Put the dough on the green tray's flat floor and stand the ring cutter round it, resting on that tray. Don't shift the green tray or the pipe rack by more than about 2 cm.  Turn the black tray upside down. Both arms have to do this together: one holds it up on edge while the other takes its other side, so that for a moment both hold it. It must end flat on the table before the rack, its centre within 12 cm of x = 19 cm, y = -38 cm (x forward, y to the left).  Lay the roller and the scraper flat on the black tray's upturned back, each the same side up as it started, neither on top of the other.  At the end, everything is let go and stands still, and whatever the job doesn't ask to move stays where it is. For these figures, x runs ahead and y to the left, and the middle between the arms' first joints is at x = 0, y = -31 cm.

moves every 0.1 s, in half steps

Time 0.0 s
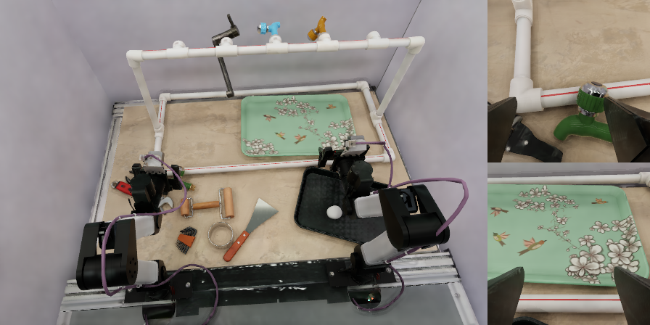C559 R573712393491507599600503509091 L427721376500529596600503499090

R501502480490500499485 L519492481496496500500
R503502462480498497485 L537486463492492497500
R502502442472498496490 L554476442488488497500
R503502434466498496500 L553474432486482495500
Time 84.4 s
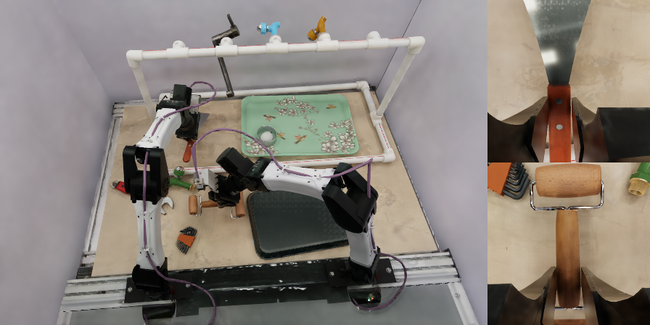C559 R476725346432573494492501600023 L446727411503591541599503488022

R576474477500492504490 L540446423504520498490
R572484475500492504490 L545460433506522496490
R570480473500490506490 L547470437508524497490
R585474466501490508490 L550480413506526496490
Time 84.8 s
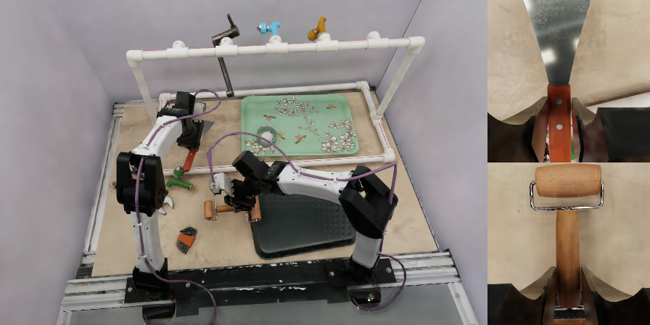C559 R487726343435575492492503600023 L449724401504592540598504482022

R562462478503490512490 L545470433508522495490
R562462476503490512490 L556460444513528493490
R566470473503488512490 L562462448513532493490
R585482464499488508490 L569474429509536493490
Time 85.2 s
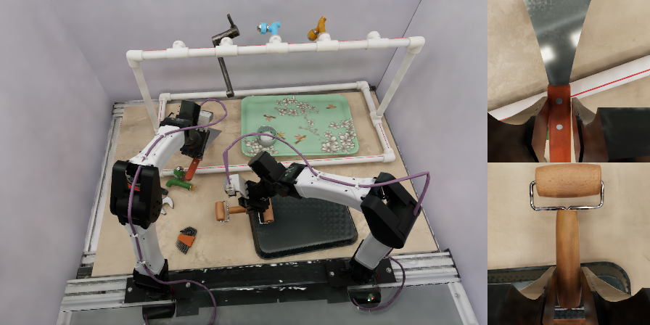C559 R499724340433574492491502600023 L455723390508592539596504471022

R566484471499490508490 L556478440506530494490
R564480470499490508490 L560476446507532492490
R569484465499488508490 L561476454509534493490
R589490456498488506490 L566482447507540492490
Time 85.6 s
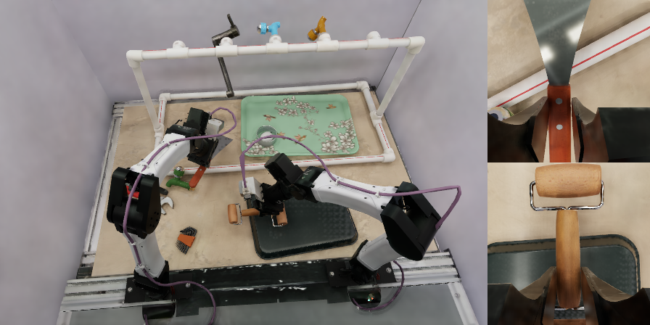C559 R507723338432573492490501600023 L462722383513591539592504460022

R597488455498488506490 L572482445505544492490
R596486453500488506490 L578480447505546492490
R594490451498486506490 L576480453505544492490
R592506446496486504490 L572484451505544492490
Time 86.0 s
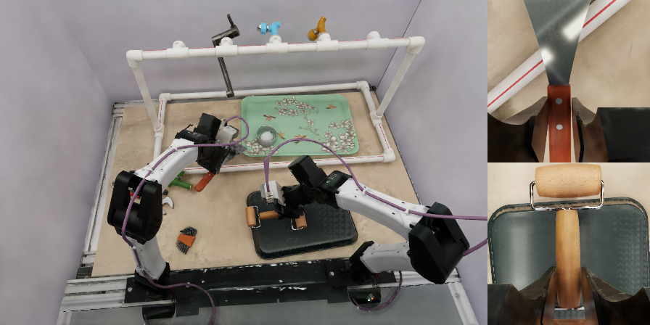C559 R523720334432573494490499600023 L472722377521591535582503443022

R584516448494486504490 L566486451503542492490
R574524447492486503490 L559486454503538492490
R558520450492486505490 L551484460503532492490
R535522458494486506490 L543484463503528492490
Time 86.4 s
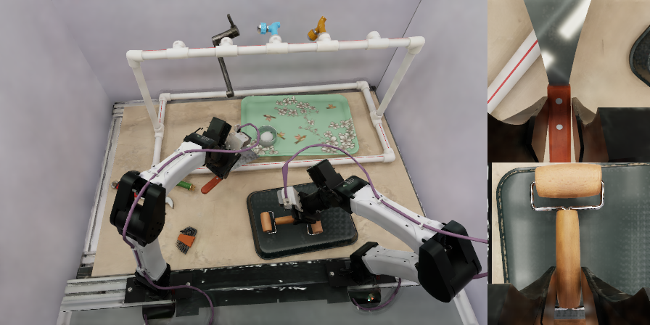C559 R534723331433574493490499599023 L479722373526591532573503432022

R517524465493486508490 L536484467502524494490
R504526470493488508490 L530484468502522494490
R502524476493490508490 L528484470500520494490
R497522482495492510490 L526484472501518492490
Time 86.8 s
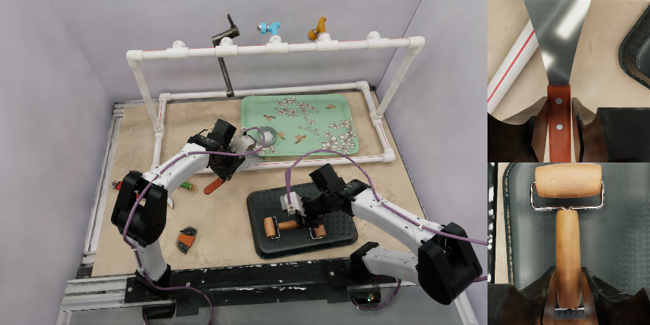C559 R536727328433574491486500599023 L482722371528591530568503427022

R497520486495492510490 L524484472501518492490
R497520486495494510490 L524484472501518492490
R495520486495494510490 L526484470500518494490
R495514484495494510490 L522484471500514494490
